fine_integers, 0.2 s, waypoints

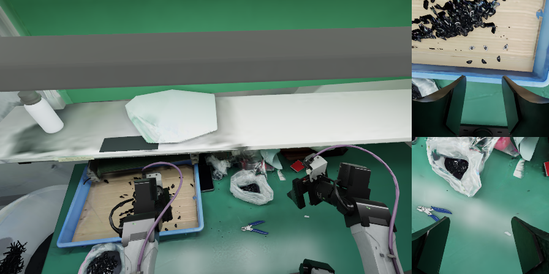R 251 -257 234, 75 24 -61, 32 -95 2, 83. L 255 248 193, 61 3 -79, 5 -100 0, 47. Camera -29 120 866, 67 -9 -73, -14 -99 0
25144,-25729,23357,-26774,-4594,-13173,8290,25543,24803,19292,-29586,-763,-10052,4724

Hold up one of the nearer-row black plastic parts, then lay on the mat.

23933,-23798,21899,-25782,-6711,-12852,8178,25717,24016,16359,-30071,-1512,-8317,3650
